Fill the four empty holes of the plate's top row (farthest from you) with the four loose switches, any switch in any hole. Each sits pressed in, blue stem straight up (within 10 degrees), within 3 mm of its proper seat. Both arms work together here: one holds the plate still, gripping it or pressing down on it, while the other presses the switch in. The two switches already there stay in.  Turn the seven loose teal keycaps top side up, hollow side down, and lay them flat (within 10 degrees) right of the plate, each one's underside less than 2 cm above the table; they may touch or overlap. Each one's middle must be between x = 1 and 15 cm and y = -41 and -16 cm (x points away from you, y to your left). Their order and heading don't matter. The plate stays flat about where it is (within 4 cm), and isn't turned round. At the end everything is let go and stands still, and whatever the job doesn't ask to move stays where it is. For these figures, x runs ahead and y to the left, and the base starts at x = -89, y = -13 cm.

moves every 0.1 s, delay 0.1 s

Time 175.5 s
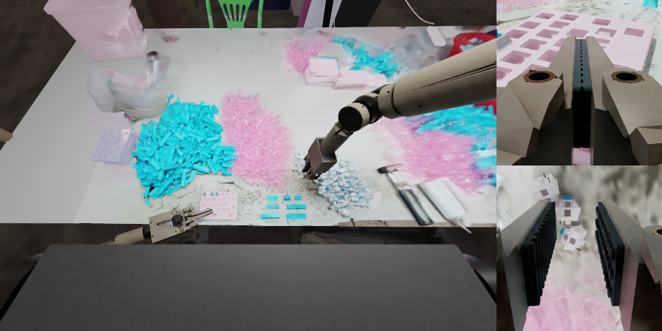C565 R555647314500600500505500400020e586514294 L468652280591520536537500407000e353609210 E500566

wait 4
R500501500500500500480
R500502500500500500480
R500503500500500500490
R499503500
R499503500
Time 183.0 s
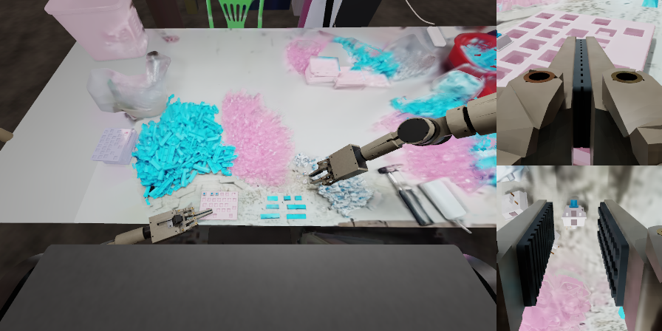C565 R561648309461592498505500400022e632525299 L468652280591520536537500407000e353609210 E500566

hold
hold
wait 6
R498504501
R496508501
R495510500
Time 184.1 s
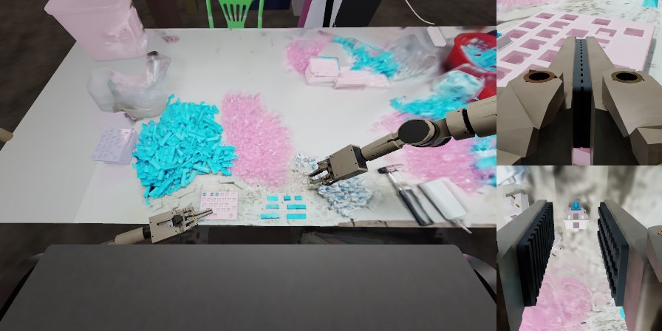C565 R560650310459591498505500400022e634528299 L468652280591520536537500407000e353609210 E500566

R495510500501500501500
R496508500
R498505499
R498504500
R498504500
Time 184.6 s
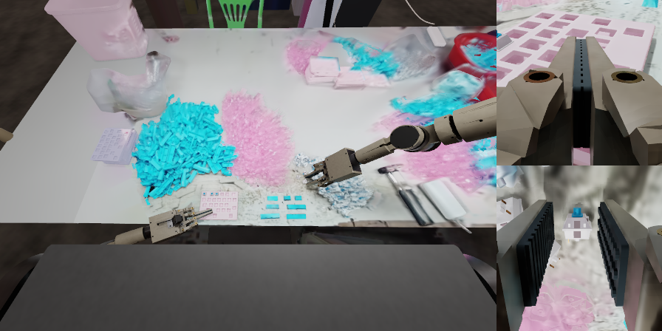C565 R559653310459591499505501400022e632531301 L468652280591520536537500407000e353609210 E500566

R498504500
R498504500
R499502500499500500488
R500501500499500500488
R500501500500500500491
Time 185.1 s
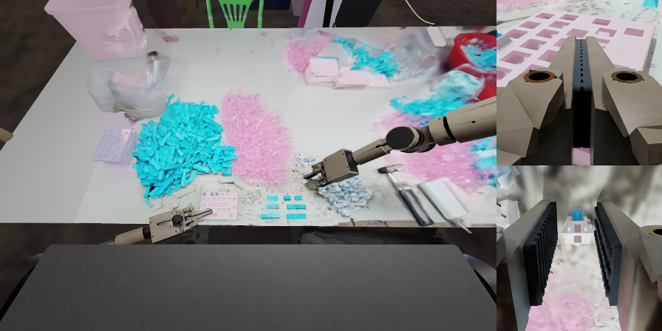C565 R558655310459591498505500400014e632533301 L468652280591520536537500407000e353609210 E500566

hold
hold
hold
R500495500500500500505
R500490500
R501485500
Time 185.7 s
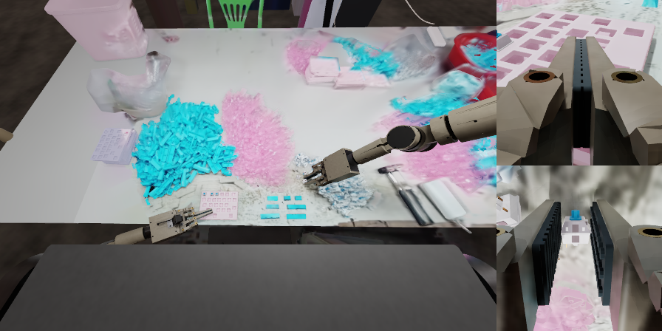C565 R558654310459591498505501400014e632531301 L468652280591520536537500407000e353609210 E500566

R501481500
R500478500
R500476500
R500486501
R500497501
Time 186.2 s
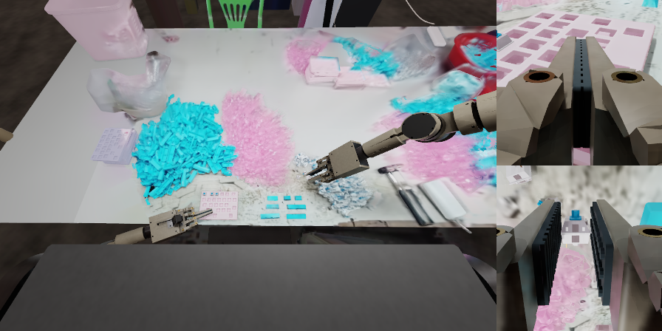C565 R558643309459591498505500400014e632523298 L468652280591520536537500407000e353609210 E500566

hold
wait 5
R497501500502497500500e499502501
R489503501507491503500e500508504
R477505502513485506500e501516506
R465502501519480509500e501523508
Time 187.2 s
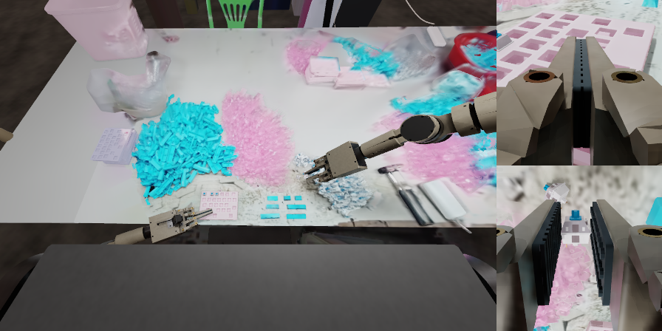C565 R553644310454589503518513402014e633527299 L468652280591520536537500407000e353609210 E500566

R452495499523476513500e502528509
R444484497527475517500e503532508
R440472494529476520500e505534506
R444463490527481520500e503533505
R449454489526485521500e503531503
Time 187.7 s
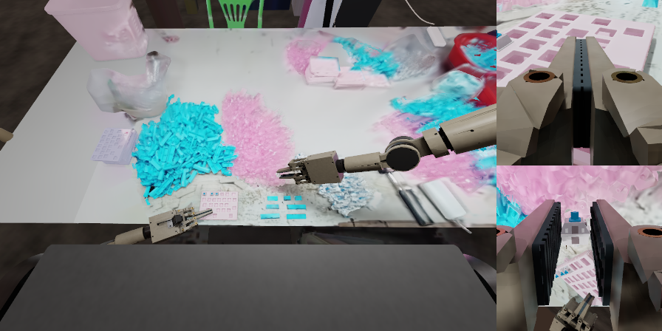C565 R526634309427566517541563434014e634540302 L468652280591520536537500407000e353609210 E500566

R461455489523489519500e503526501
R474462491517493514500e502520501
R487477494509496508500e502511500
R496492498503498503500e501504500
hold
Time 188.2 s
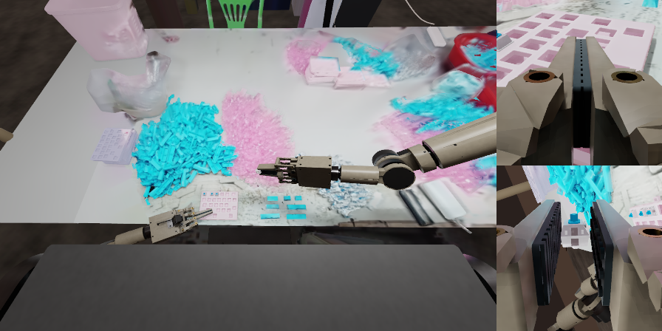C565 R510615305410537521529589465014e634551303 L468652280591520536537500407000e353609210 E500566

hold
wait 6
R498502501503499500500e497503501
R493508503510496499500e492509503
R487514504520491499500e486516505
R481519504529488499500e480522505
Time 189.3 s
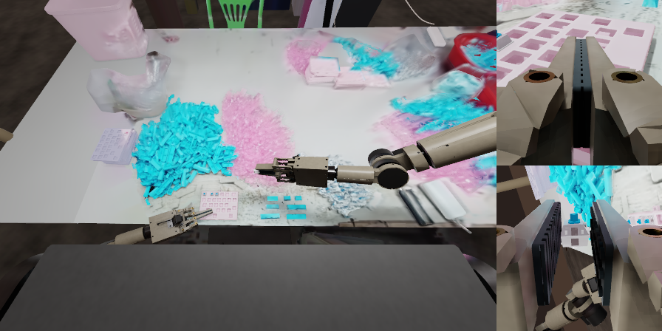C565 R508617306409536521531592478014e632554304 L468652280591520536537500407000e353609210 E500566

R475524503535485498500e475528505
R471527499540483498500e471532503
R469529496543483498500e468535500
R467531491545482498500e466536497
R468530488544482500500e466535494
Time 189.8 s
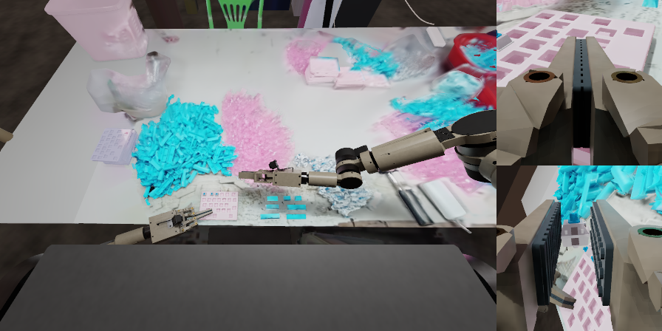C565 R493631306404525514529577557014e617570305 L468652280591520536537500407000e353609210 E500566

R470530485542484500500e467533491
R472529484539485500500e469530489
R476526483533487500500e472525489
R482522485527490500500e477520490
R487516488521492500500e483514491
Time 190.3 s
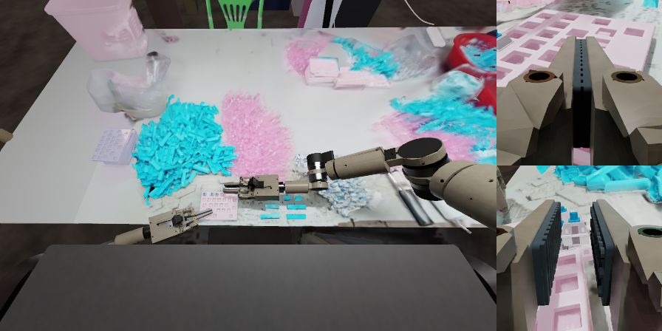C565 R479647299402519502505515599014e602585300 L468652280591520536537500407000e353609210 E500566

R492509493511496501500e490508495
R497503497504499501500e496504498
hold
hold
hold
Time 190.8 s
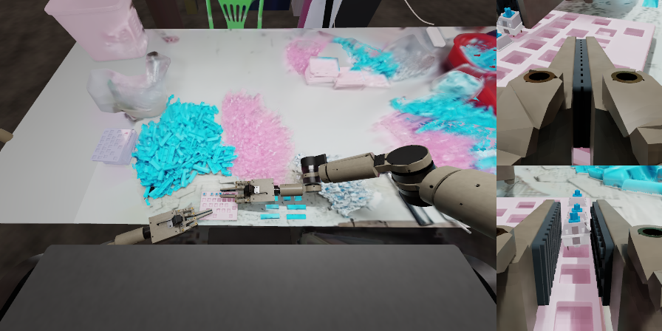C565 R476650296402518499499500600014e597589298 L468652280591520536537500407000e353609210 E500566

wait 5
R500500500496502499500
R501499501493504499500
R501500501496502500500
R500503500
R500504499
R500504499
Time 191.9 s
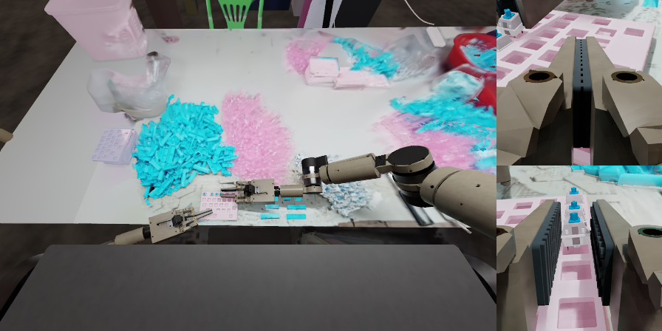C565 R477651296402518501502505600014e598590298 L468652280591520536537500407000e353609210 E500566

R500503500
R500503500
R500502500
hold
R500501499500500500514
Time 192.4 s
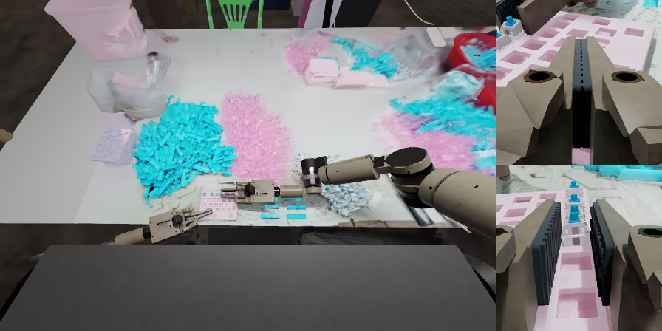C565 R477652296402518501502505600014e598590297 L468652280591520536537500407000e353609210 E500566

R500501499500500500505
hold
hold
hold
hold
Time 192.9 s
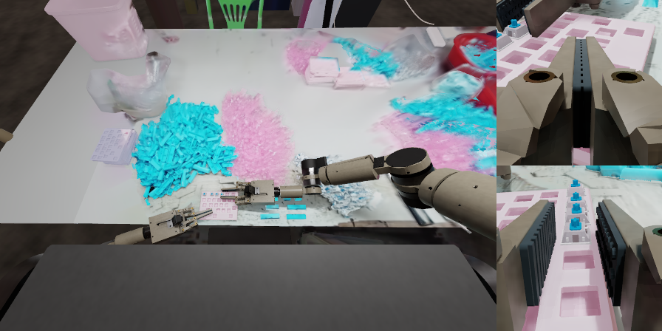C565 R477652296402518501502505600020e598590297 L468652280591521536537500407000e353609210 E500566

hold
R500497500
R500494500
R497492500503499499500
R494492500506499499500
R496495500503500500500
R499498500
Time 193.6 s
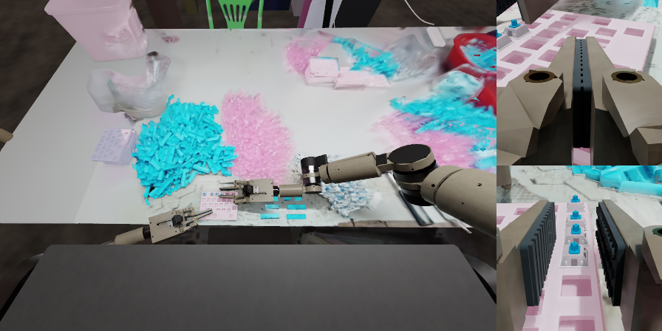C565 R475649296402519502502501600020e598588298 L468652280591521536537500407000e353609210 E500566

hold
hold
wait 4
R501501499500500500489
R501502499500500500489
R501502499500499500493
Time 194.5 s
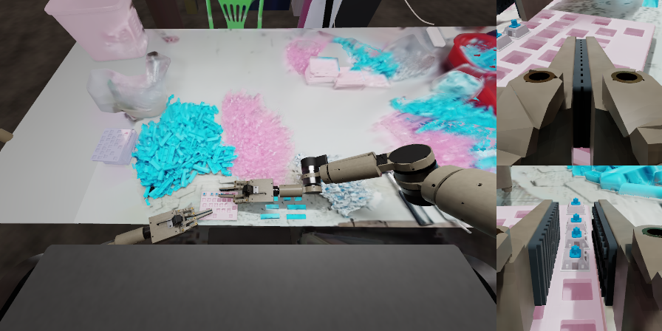C565 R475649296402519502502501600013e599588298 L468652280591521536537500407000e353609210 E500566

R502502499
R502501499
R501502499
R500503500
R500503500
